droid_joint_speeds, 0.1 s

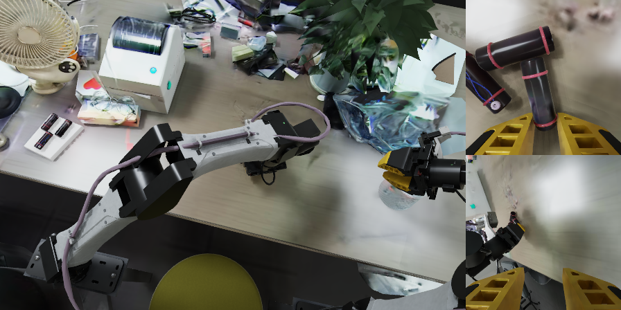R joints -26 104 84 -77 -44 -9, 331 -330 154, 23 67 -71, -24 -67 -70, 33. L joints -51 141 120 -66 -14 -75, 339 -54 14, 22 12 -97, 41 -91 -2, 18. Camera 24 -7 698, 43 3 -90, 20 -98 7

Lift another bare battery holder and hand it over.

[0.00, 0.00, 0.00, 0.00, 0.00, 0.00, 0.64, 0.03, -0.34, -0.06, 0.03, 0.08, 0.06, 0.94]
